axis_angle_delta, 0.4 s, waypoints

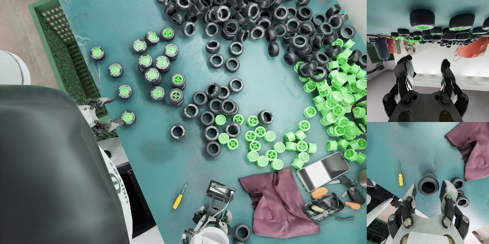R 271 -158 85, 25 23 -94, 71 -71 1, 61. L 137 237 102, 92 -8 -38, 9 100 0, 67. Camera 227 -46 1029, 8 18 -98, 91 -43 0

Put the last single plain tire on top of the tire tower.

right position: 1.9 -3.3 5.7; rotation: 0.02 0.12 0.99 2.0; gripper: 6.2
left position: 0.0 0.0 0.0; gripper: 6.7
